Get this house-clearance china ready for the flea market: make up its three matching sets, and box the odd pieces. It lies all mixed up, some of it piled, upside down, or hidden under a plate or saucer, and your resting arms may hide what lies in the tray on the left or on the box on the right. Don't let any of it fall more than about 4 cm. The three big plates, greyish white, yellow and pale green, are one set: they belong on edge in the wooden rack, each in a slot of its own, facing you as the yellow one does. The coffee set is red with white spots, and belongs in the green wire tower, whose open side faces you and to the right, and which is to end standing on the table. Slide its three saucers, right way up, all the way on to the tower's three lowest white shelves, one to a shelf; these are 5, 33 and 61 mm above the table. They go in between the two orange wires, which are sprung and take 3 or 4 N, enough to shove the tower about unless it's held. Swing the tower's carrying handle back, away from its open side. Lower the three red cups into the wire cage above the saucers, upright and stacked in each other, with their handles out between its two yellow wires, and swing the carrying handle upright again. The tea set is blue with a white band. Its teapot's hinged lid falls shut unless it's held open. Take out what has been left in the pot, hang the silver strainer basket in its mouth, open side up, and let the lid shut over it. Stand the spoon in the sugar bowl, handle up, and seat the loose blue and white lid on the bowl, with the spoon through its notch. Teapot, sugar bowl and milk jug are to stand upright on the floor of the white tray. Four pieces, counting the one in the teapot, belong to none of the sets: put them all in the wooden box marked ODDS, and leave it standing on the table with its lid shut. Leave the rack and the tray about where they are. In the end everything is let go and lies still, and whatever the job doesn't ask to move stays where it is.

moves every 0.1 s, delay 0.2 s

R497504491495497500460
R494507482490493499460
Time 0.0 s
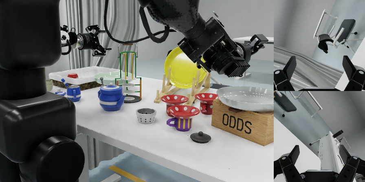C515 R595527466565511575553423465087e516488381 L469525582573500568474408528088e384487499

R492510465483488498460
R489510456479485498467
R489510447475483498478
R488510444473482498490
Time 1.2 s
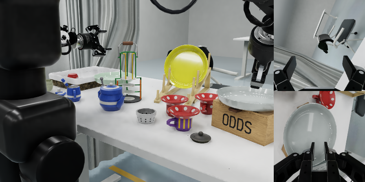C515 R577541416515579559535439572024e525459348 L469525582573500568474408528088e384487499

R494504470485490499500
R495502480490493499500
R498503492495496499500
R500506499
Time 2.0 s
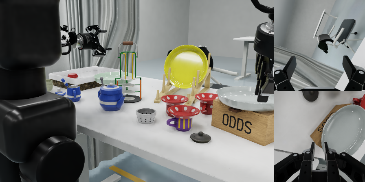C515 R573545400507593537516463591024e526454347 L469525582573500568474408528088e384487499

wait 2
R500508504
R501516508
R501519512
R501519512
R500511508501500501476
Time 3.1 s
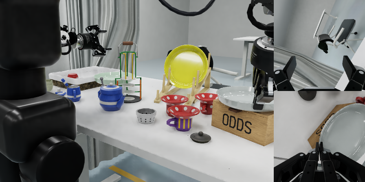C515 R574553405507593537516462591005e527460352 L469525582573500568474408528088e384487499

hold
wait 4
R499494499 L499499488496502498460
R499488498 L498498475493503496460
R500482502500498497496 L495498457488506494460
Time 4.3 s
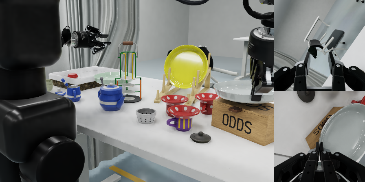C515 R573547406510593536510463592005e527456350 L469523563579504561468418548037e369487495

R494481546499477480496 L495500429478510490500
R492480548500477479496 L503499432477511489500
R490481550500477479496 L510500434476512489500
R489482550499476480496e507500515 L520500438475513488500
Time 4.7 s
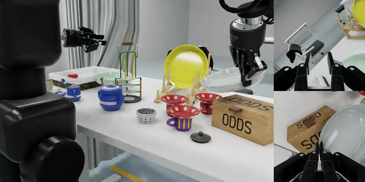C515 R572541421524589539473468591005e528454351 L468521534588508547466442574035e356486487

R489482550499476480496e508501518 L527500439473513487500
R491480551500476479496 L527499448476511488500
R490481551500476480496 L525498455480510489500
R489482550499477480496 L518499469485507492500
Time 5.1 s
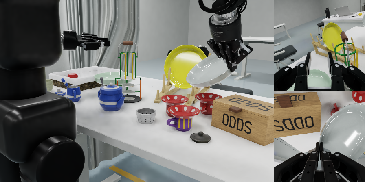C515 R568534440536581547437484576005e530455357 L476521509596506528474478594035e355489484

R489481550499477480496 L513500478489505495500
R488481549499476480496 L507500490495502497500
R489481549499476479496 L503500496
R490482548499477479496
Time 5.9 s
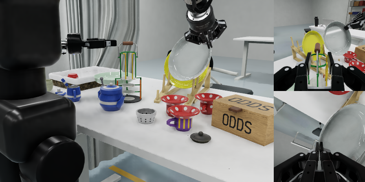C515 R561521477539560570409537519005e534457376 L483520497598499518482500598035e360494481

R491481547499477479496
R492482543499480481496
R492484539499482483496
R494488529500487488496e497484527
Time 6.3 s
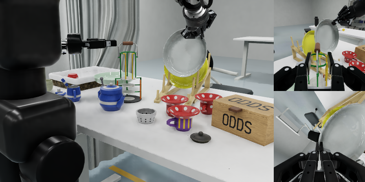C515 R558515493532551580421561493005e534455386 L483520497598499518482500598035e360494481

R496491520500491492496e497483522
R500491511500495495496
R500494506
hold
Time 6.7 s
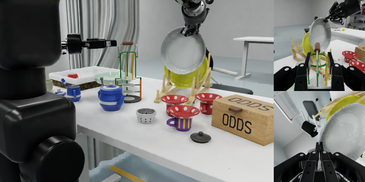C515 R556511505524547585436574477005e532450397 L483520497598499518482500598035e360494481

hold
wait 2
R500509496
R499520492499500501496
R498530490
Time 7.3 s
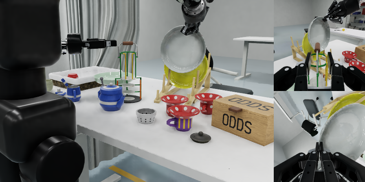C515 R556511505523546586437574477005e532450397 L483520497598499518482500598035e360494481

R498530493e496506508
R497530495e495504513
R498525499498499500496
R499519504495499502496
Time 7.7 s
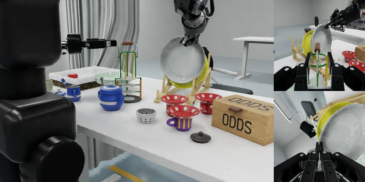C515 R555522502523548585436573476005e531454399 L483520497598499518482500598035e360494481

R501517505493500504496
R502513507493501504496
R502512507493500504496
R500508505496500502496
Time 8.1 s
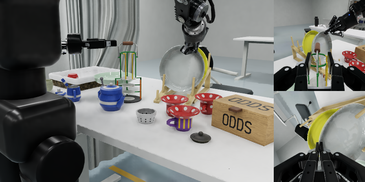C515 R556530503521555581434569470005e529456404 L483520497598499518482500598035e360494481

R499505502
R498504500500500501526
R500503499500500501526
R500501500500500500520
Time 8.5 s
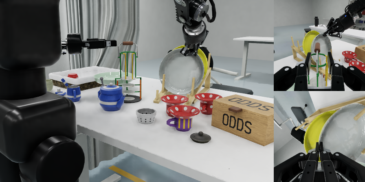C515 R556533504519559578433566467007e527457407 L483520497598499518482500598035e360494481

hold
hold
hold
hold
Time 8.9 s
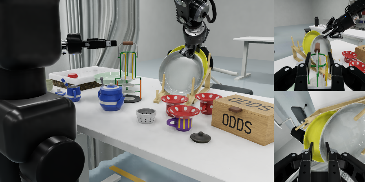C515 R556533504519559579433566467029e527457406 L483520497598499518482500598035e360494481

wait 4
R498490491 L500489501
R497480482 L500478501
R501477472503504503513 L499486503493499499500
R503482467505508506513 L498503505487498498500
R504493464509515513508 L498514506487497498500
R506500464512520518500 L499516506488497498500
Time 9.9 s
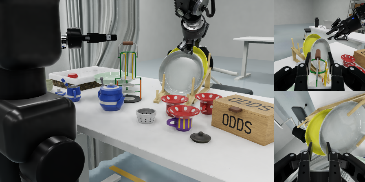C515 R553527497519558579430564470036e531452398 L483515498598500519481507598035e359493482

R506505462512521520500 L499510503493499499500
R506504463513521520500 L500503501
R506503463513521521500
R506504463513521521500
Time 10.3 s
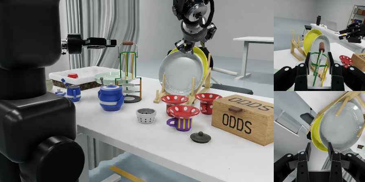C515 R554526484527550583411546501041e534453384 L483520499598501522478520595035e360494480

R507503464513522520500
R505504464513522520500
R504503464513521520500
R505503463513521520500
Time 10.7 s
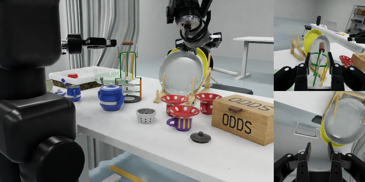C515 R555526472538543582408515536041e533457372 L483520499598501522478521595035e360494480

R505503464513521520500
R505503464513521520500
R504503464513521520500
R504502464513521520500
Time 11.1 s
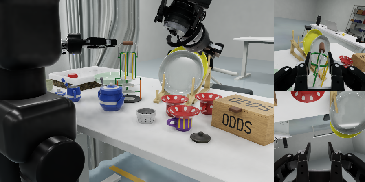C515 R557526458550540577424479561041e531459362 L483520499598501522478521595035e360494480

R504502465513521520500e486507471
R504502465513521520500e484508470
R503506462512521521500
R503505462512521520500
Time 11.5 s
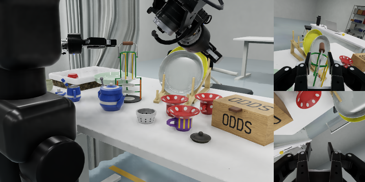C515 R559526446560542568455447572041e527461353 L483520499598501522479521595035e360494480

R504502464513521519500
R504503464513521519500e480501473
R503503463512521520500e479499474
R501505462512521521500
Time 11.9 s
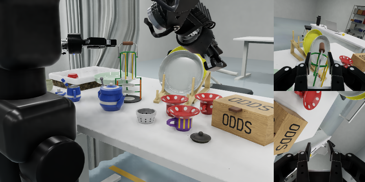C515 R560527432565548558496425566041e521461343 L483520499598501522479521595035e360494480

R502504466512519518500
R502503468511518517500
R501503475507514513500
R501502482504509508500
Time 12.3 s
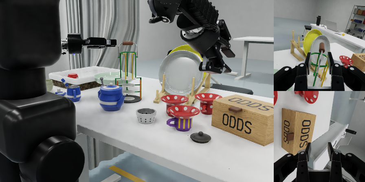C515 R562528419565557549536419546041e514460334 L483520499598501522479521595035e360494480

R501501491502504504500e492500494
R501500496e495502496
hold
hold
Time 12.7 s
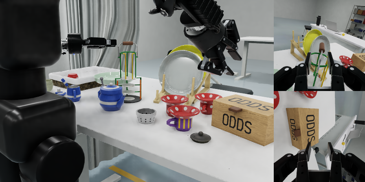C515 R563528413564562545549421537041e511458331 L483520499598501522479521595035e360494480

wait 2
R502513502 L500489500
R502527504 L500478500
R501542503 L499487498508501501500
R501548503 L499504495514502502500
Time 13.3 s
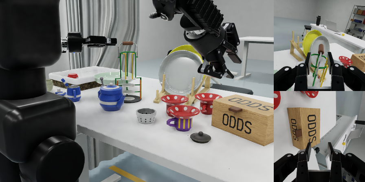C515 R563532413564562545549421538041e510461331 L483517499598501522479521595035e360494481

R499542499 L499514494513503503500
R498531498 L500516496512502502500
R499515499 L500510498507501501500
R500505500 L500504499
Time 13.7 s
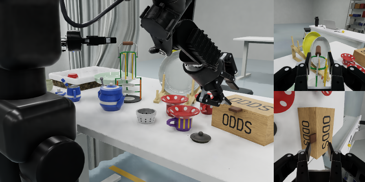C515 R563548413564562545549421537041e507472335 L483518497598500519482504598035e359493481

Re496503499
Re496503499
hold
hold
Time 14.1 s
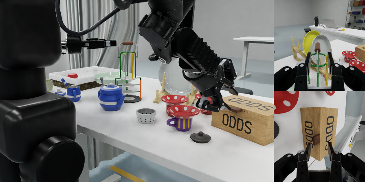C515 R563550413564562546549421537041e506475335 L483520497598500518482500598035e360494481

hold
hold
hold
L500489501
R500501499 L500478501499500500500
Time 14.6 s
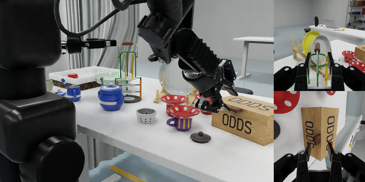C515 R562551413564562545549421537041e505475335 L483520497598499518482500598035e360494481

L500487504493499498500
L499505506488497498500
L499516506487497498500
L499517504487497498500
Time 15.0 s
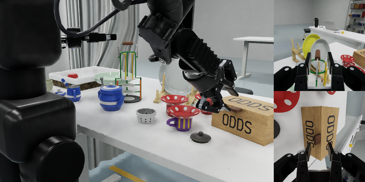C515 R563551413564562545549421537041e505475335 L483515498598500519481507598035e359492482

L499511503493498499500
Re495503499 L500504501
Re495503499
R499501499
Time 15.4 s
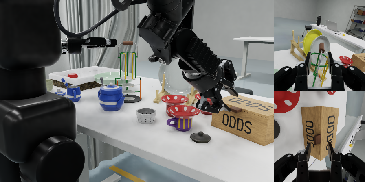C515 R563551413564562545549421537041e505475335 L483520499597500522478521595035e360494480

hold
hold
hold
L503500499505501501500
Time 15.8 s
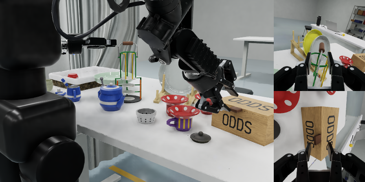C515 R562551413564562545550421537041e504476335 L483520499597500522478521595035e360494480

L507499497510502502500
L510499497512503502500
L511499497512503502500
L515500499508501502500
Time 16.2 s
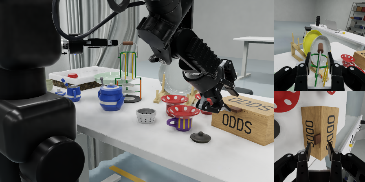C515 R563551413564562545549421537041e504476335 L484520498598500520480511597035e361495481

L518500500505501501500
L519499501
L519499503
L512499503494500499492
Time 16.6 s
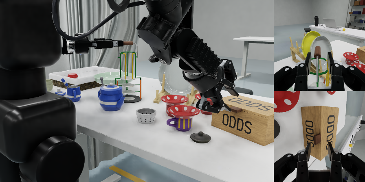C515 R563551413564562545549421537041e504476335 L490520498598500518482500598035e366496482

L504500505487500498492
L499502508483500497494
L499502510482500497500
L499502509482500497500
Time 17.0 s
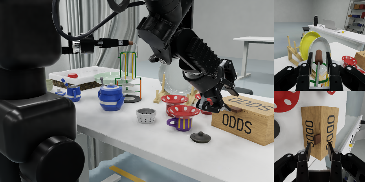C515 R563551413564562545549421537041e504476335 L494520500598500518482509598028e369497483

L499503509481500497500
L499504509481500497500
L499504509481500497500
L499505508481500497500
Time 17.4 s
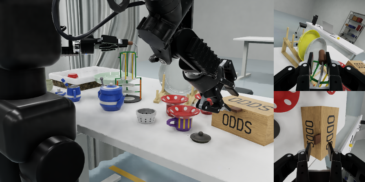C515 R563551413564562545549421537041e504476335 L493520504598500518484540590027e370498483

L499506508481500497500
L500507507480500497500
L500506507480499497500
L500507506481500497500
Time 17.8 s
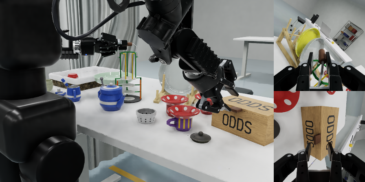C515 R563551413564562545549421537041e504476335 L492522507598500517486564576027e372499482

L499508505481500497500
L499508506481500498500
L500507504481500497500
L500508504481500497500
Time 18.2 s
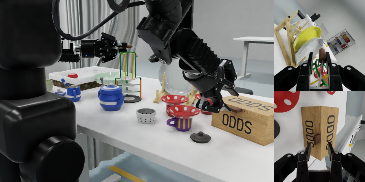C515 R563551413564562545549421537041e504476335 L492525510598501517489583554027e375500480

L500509503480500497500
L500508503483500497500
L501507502486500498500
L501503501492500499500
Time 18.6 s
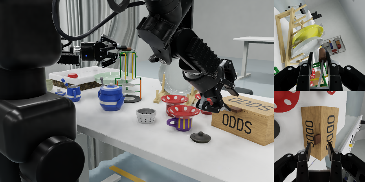C515 R563551413564562545549421537041e504476335 L491528512599502517493595530027e377502479

hold
hold
hold
R507507506 L488500498
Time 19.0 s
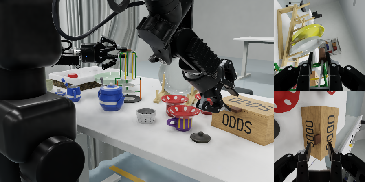C515 R563551413564562545549421537041e504477336 L492529513599502517495598520027e378502478

R514515511 L476500496
R518517514 L468502494502502501512
R518515514 L468501492504504501512
R510499507 L475499488512510503508
R503484500 L482498484519515505500
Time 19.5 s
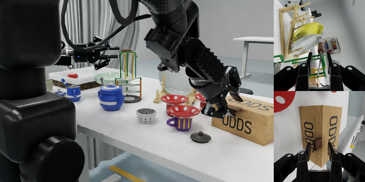C515 R567556416564562545549422537041e505480339 L485529511599501516495598521030e373501477

R505470499 L487495483523519506500
R509463501 L489493483524520505500
R514460507498501501500 L489492483524521505500
R516462510497500504500 L489493483524521505500
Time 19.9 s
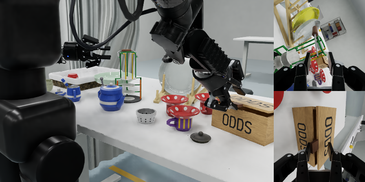C515 R569550418564562545550422537041e508478340 L476528502600507494497588547038e366495484

R522462515497500504500 L489493483525521505500
R526463515496500504500e521485513 L490493483525521506500
R529467519496500504500e522488519 L490492483525521505500
R531471520496500505500 L491493483525521505500
